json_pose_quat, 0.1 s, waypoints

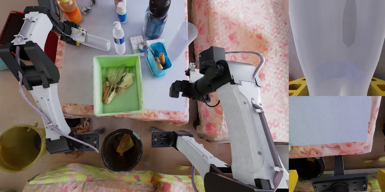R 208 -254 668, -2 -1 -100, -14 -99 1, 94. L 585 286 489, 33 -24 -91, -89 23 -38, 54. Camera 117 -16 1140, 18 -12 -98, -1 -99 12
{"right": {"position": [0.208, -0.254, 0.668], "rotation": [0.004, 0.997, -0.070, -0.012], "gripper": 0.094}, "left": {"position": [0.585, 0.286, 0.489], "rotation": [0.062, -0.586, 0.783, -0.199], "gripper": 0.054}}

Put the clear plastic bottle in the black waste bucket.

{"right": {"position": [0.208, -0.254, 0.667], "rotation": [0.004, 0.997, -0.070, -0.014]}, "left": {"position": [0.565, 0.296, 0.536], "rotation": [0.063, -0.585, 0.784, -0.199], "gripper": 0.014}}
